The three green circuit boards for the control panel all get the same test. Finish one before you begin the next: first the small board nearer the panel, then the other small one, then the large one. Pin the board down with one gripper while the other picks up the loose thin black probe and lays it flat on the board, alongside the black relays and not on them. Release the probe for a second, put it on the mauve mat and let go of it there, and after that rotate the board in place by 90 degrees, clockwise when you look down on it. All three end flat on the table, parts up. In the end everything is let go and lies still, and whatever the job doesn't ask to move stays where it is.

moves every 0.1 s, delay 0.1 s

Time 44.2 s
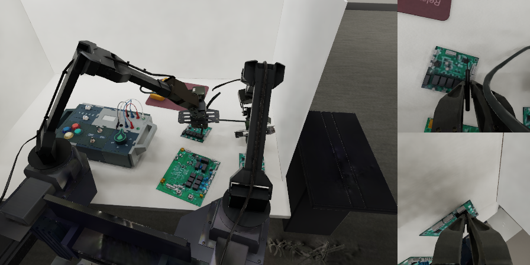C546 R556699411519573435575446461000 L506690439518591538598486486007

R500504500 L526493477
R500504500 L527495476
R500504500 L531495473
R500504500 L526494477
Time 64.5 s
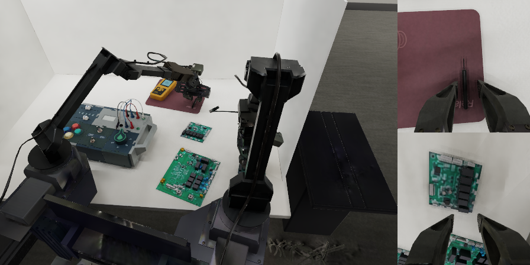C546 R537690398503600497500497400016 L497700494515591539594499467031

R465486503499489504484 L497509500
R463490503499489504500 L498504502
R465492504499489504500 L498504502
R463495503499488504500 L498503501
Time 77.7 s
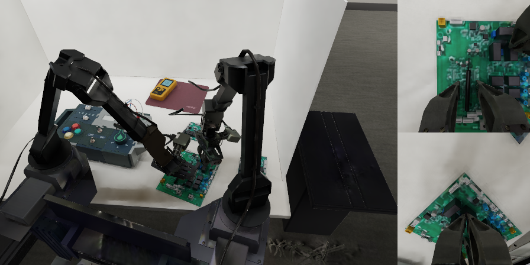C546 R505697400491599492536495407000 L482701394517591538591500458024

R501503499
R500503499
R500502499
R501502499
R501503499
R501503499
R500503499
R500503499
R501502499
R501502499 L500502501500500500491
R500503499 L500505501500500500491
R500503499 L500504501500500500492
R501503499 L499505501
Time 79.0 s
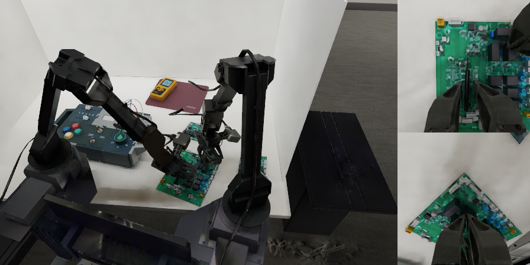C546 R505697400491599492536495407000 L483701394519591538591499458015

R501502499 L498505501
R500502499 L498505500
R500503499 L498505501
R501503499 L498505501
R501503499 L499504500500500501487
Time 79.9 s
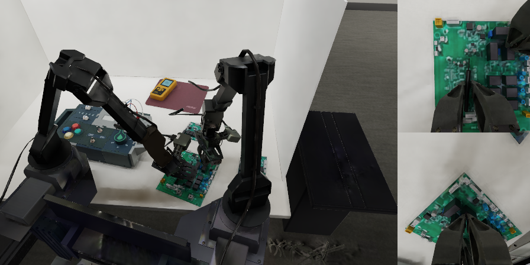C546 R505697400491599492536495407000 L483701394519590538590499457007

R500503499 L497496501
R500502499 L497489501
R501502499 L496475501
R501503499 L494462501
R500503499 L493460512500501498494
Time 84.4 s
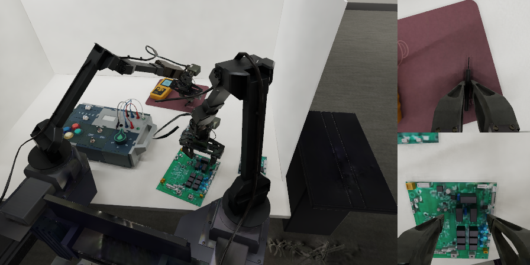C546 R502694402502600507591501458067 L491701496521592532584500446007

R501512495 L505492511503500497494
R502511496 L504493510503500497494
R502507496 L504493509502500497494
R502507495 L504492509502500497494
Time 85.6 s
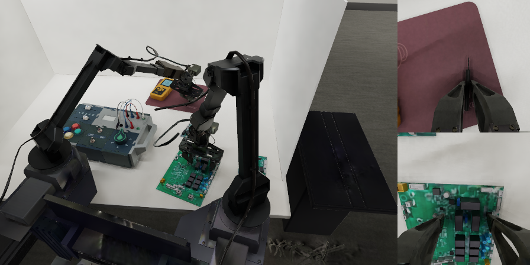C546 R502700402503600507591500459067 L492701496521592533584500446007

R502501496 L503492508502500498494
R501501498 L503492508502499498494
L503493508502499498494
L502492508502500498494
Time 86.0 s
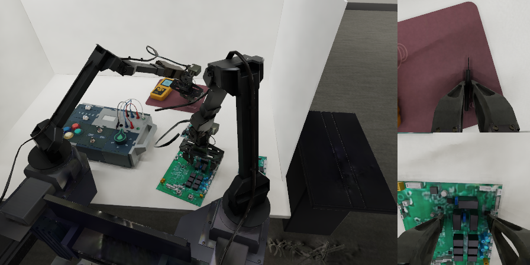C546 R502700401503600507591500459067 L492701497521592533584500446007

L502493508502500498494
R500500500500500500489 L503490508502500497494
R500500500500500500489 L502488508502499498494
R500500499500500500483 L502488508502499498494
R500500500500500500489 L502488508503500498494
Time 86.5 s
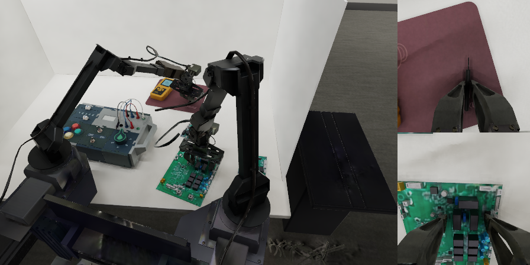C546 R502700401503600507591500459053 L492701497521592532584500446007

R500500499500500500494 L502488508503500498494
L502489507502499498494
L502489507502499498494
L502489507502499498494
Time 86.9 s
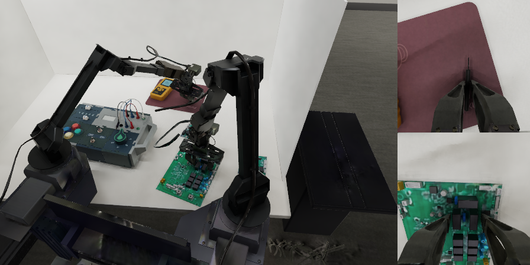C546 R502700401503600507591500459047 L492701497521592533584500446007

R500500501500500500477 L502489507502500498525
R500500501500500500477 L502489507502500498525
R500499501500500500484 L502489507502499498519
R500500500500500500484 L504490504
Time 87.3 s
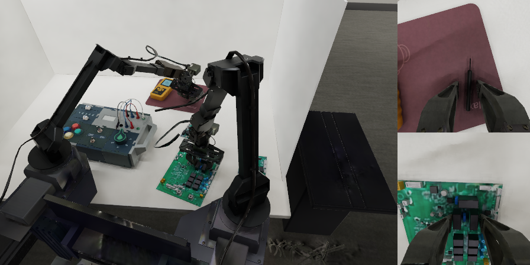C546 R502700401503600507591500459041 L491701498522592534585500447031

R500500500500500500484 L504492502
L504494500
L502496500
R501495498500503500490 L502492499
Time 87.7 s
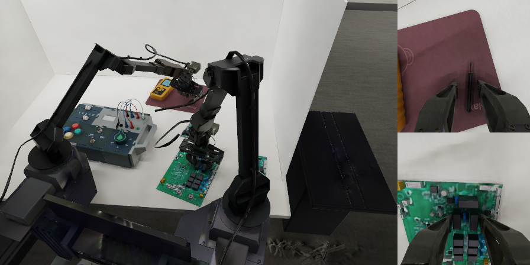C546 R502700401503600507591500459041 L492699499522591534585499447031

R502491498500506500490 L501488499
R503490496500513500490 L500479499
R503491495501518501490 L500474498
R503494493501522501490 L500469498
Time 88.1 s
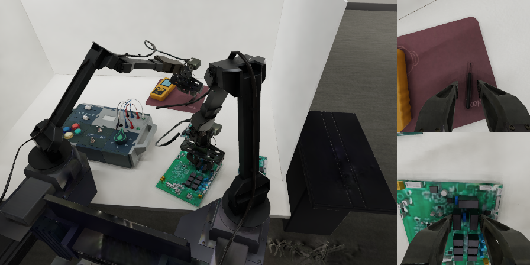C546 R503698399504600505585499447041 L492693499522591535585499447031

R502496493501522501490 L500468498
R501497493501522501490 L501471499
R501497492501521500490 L501476499
R500497492501521500490 L501487498
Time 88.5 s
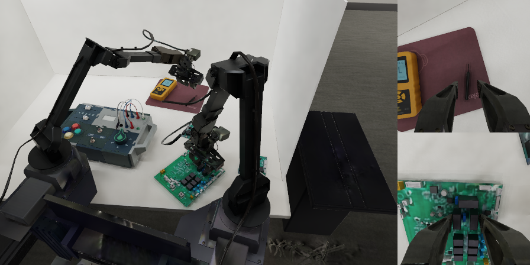C546 R504698396505600504566500425041 L492682499522591535585499447031

R500497492501521500490 L501495498
R499497492501521501490
R498497492501521501490
R497498491501522500490
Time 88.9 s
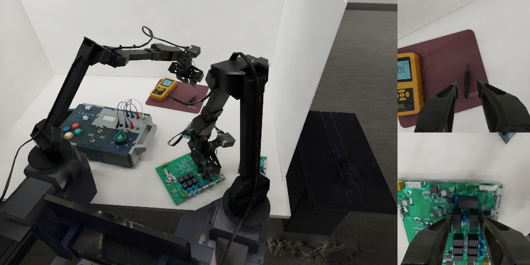C546 R505698392506600503543500410041 L492681499522591535585499447031

R496498491501522500490
R496498491500521500490
R497498492500521500490
R496497492500522501490
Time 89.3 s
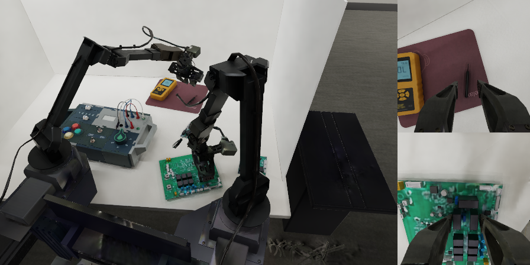C546 R504698389507600501516500401041 L492681499522591535585499447031

R495498491500522500490
R494498492500522500490
R493498492500522500490
R493499492500522500490
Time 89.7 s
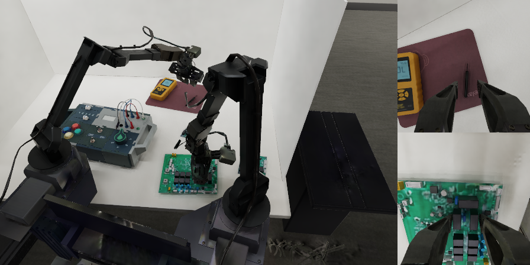C546 R501698385507600499484500401041 L492681499522591535585499447031

R493499492500522500490
R493499493500520500490
R494499494500518500490
R496502496500511500490
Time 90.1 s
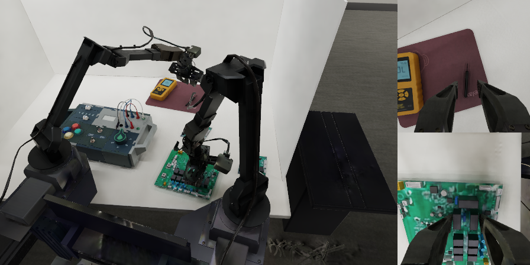C546 R499698383506600497463500407041 L492681499522591535585499447031

R498505498500505500490
R500505499
R500505499
R501506499
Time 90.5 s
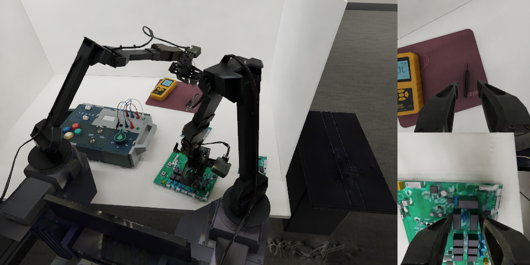C546 R498699383506600498459500409041 L492681499522591535585499447031

R501505499
R501503499
hold
hold
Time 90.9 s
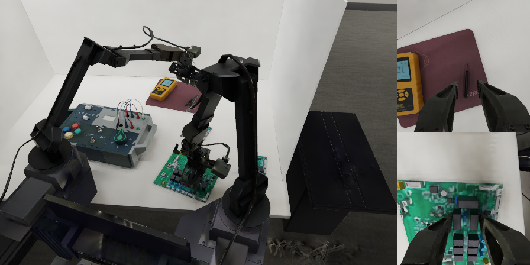C546 R499700382506600497459500409041 L492681499522591535585499447031

hold
hold
R501500499500500500515
R500500499500500500515
R500500500500500500511
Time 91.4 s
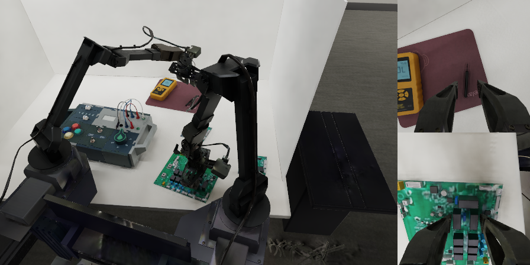C546 R499700382506600498459500409053 L492681499522591535585499447031

hold
hold
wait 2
R500493500500500500513
R500486500500500500513
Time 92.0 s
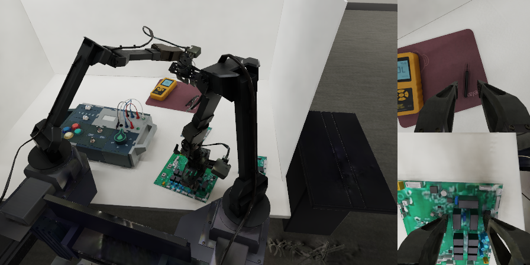C546 R499700382506600497459500409060 L492681499522591535585499447031

R500472500500500500508
R500463500
R499456500
R499454500
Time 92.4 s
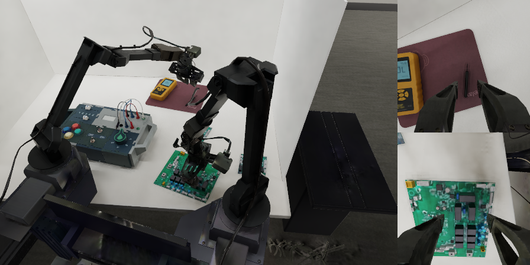C546 R500689381507600497459500409067 L492681499522591535585499447031

R497469502
R496484504
R496494504
R496496505
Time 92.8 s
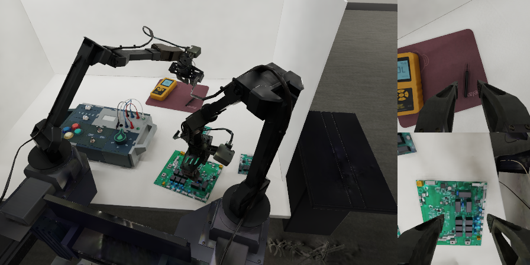C546 R500682381507600496458499409067 L492681499522591535585499447031

R495497505
R496497505
R497498503
R498498502
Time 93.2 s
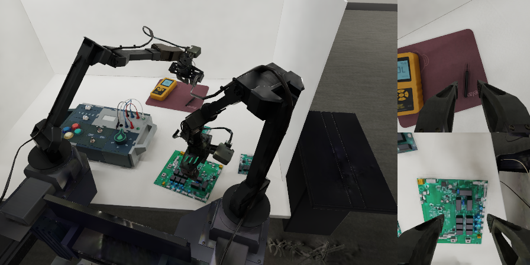C546 R499681382506600497459500409067 L492681499522591535585499447031

hold
hold
hold
hold
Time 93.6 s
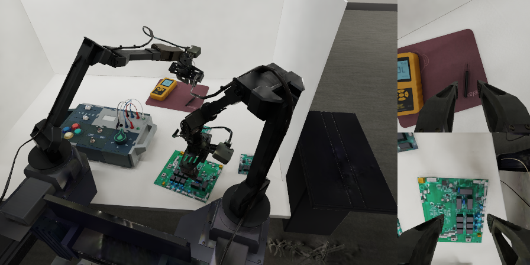C546 R499681382506600497459500409067 L492681499522591535585499447031

hold
hold
hold
hold
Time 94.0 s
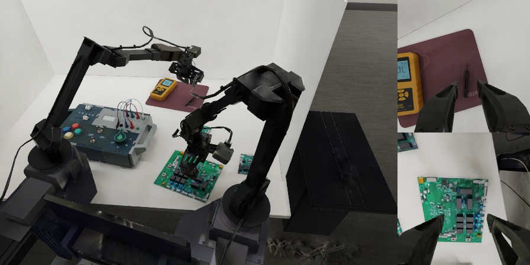C546 R499681382506600497459500409067 L492681499522591535585499447031

hold
hold
hold
hold
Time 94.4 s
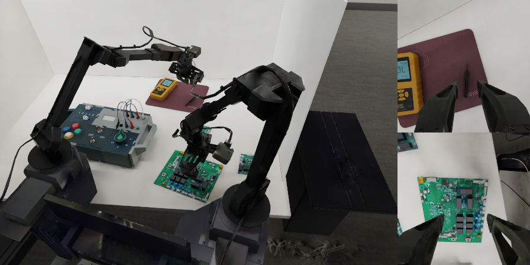C546 R499681382506600497459500409067 L492681499523591535585499447031

done
